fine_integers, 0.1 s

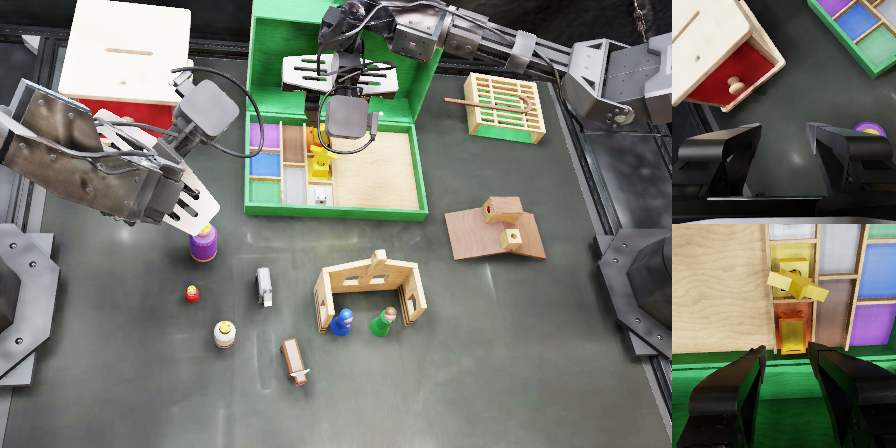R 254 25 60, -1 -2 -100, 4 100 -2, 32. L 122 255 115, 61 -2 -79, -52 -77 -38, 40. Camera -260 191 700, 46 -21 -86, -10 -98 19
25422,2513,5976,-564,-31358,371,3184,12152,25451,11513,-26267,9673,-9026,3986

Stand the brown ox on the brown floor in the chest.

22958,1972,10228,-1569,-31408,-245,3153,10204,23724,11830,-25325,12009,-8105,4000
